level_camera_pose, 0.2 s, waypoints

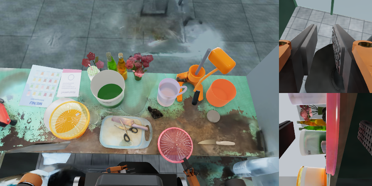R 303 1279 151, -36 0 93, 0 100 0, 72. L -22 1321 81, 69 71 17, 24 -1 -97, 18. Camera 1291, 2 90 44, 100 -2 0
R576820288464500593500600500072 L494830270569571517524499403018

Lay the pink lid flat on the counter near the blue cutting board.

R578815281465500593500600500072 L495830270570570516524498403018
